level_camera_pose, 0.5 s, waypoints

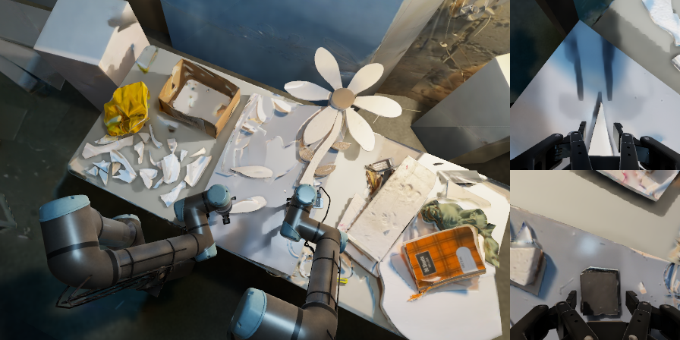R 181 1410 196, 0 100 -3, -7 -3 -100, 76. L -118 1402 188, 0 100 -3, -22 3 97, 44. Camera 1481, 1 97 25, 100 -1 0
R545852299500600497493497400076 L471850297500600497478503597044

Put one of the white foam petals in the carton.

R545858299500600497493498400076 L471856297500600497477503597044
